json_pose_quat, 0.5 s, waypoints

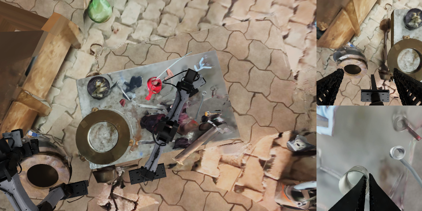R 440 -599 33, 13 -38 -92, -94 -34 1, 8. L 277 281 306, 45 2 -89, 1 -100 -2, 94. Camera 117 -317 1457, 18 -4 -98, -21 -98 0
{"right": {"position": [0.440, -0.599, 0.033], "rotation": [0.121, 0.801, -0.562, 0.164], "gripper": 0.008}, "left": {"position": [0.277, 0.281, 0.306], "rotation": [0.009, -0.973, -0.004, -0.230], "gripper": 0.094}}

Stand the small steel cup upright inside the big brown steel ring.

{"right": {"position": [0.439, -0.598, 0.069], "rotation": [0.118, 0.804, -0.559, 0.162], "gripper": 0.000}}
